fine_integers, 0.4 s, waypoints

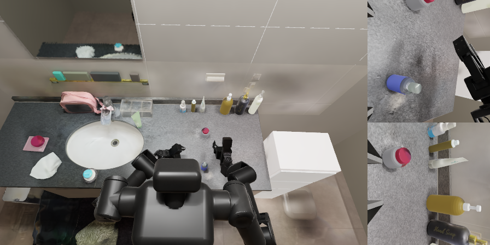R 382 -241 139, 84 2 -54, 3 -100 0, 51. L 300 -58 86, 17 -83 -54, -97 -22 3, 107. Camera -96 -19 1235, 48 0 -87, 3 -100 2
38209,-24127,13914,-27498,-459,-14926,5138,29986,-5775,8572,18196,-14281,9687,10660

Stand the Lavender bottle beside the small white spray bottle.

38213,-24115,13900,-27494,-468,-14925,5118,26367,-10027,7324,17192,-15497,9327,10660
